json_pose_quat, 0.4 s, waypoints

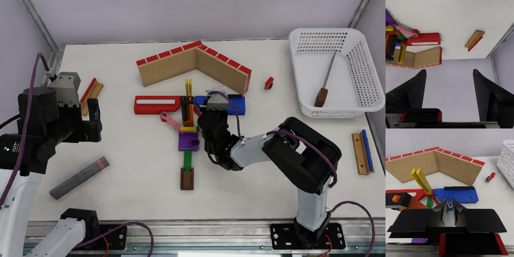R 385 -55 91, 99 -4 -16, -4 -100 0, 15. L 227 284 252, 76 -7 -64, 9 100 0, 83. Camera -177 -14 929, 50 3 -87, 0 -100 -3
{"right": {"position": [0.385, -0.055, 0.091], "rotation": [0.011, 0.761, -0.017, 0.649], "gripper": 0.015}, "left": {"position": [0.227, 0.284, 0.252], "rotation": [0.423, 0.039, 0.905, -0.019], "gripper": 0.083}}

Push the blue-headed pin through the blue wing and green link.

{"right": {"position": [0.383, -0.057, 0.089], "rotation": [0.013, 0.764, -0.014, 0.646], "gripper": 0.000}, "left": {"rotation": [0.424, 0.039, 0.905, -0.019], "gripper": 0.084}}
